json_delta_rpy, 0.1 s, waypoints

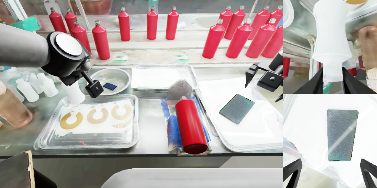R 406 -342 139, -1 0 -100, 76 65 0, 89. L 441 317 175, 34 62 -71, -88 48 0, 26. Base. Camera 66 63 467, 71 0 -70, 0 -100 -1

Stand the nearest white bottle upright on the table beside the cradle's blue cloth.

{"right": {"position": {"x": 0.2, "y": -0.2, "z": -0.2}, "rotation": {"roll": 0.0, "pitch": -0.4, "yaw": -0.1}, "grip": 1.00}, "left": {"position": {"x": 0.1, "y": -27.8, "z": 0.7}, "rotation": {"roll": 0.4, "pitch": -0.8, "yaw": -5.2}, "grip": 0.00}, "base": {"forward": -0.6, "left": 0.3, "turn_left": 0.0}}
